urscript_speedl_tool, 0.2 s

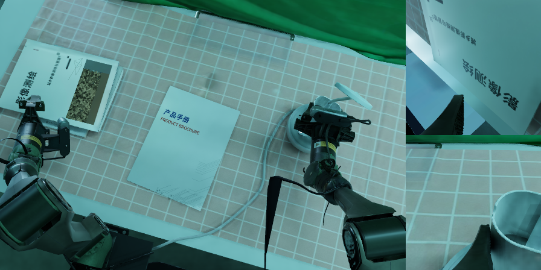R 315 962 375, 23 42 88, 97 -1 -25, 70. L -422 946 355, -22 61 77, -19 74 -64, 95. Camera 1032, 0 95 31, 100 0 0

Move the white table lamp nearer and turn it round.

speedl(in_tool([0.004, -0.019, 0.016, 0.60, 0.00, -0.27]), a=5) # right
rq_move(120) # right
speedl(in_tool([0.000, 0.000, 0.000, 0.00, 0.00, 0.00]), a=5) # left
rq_move(9) # left
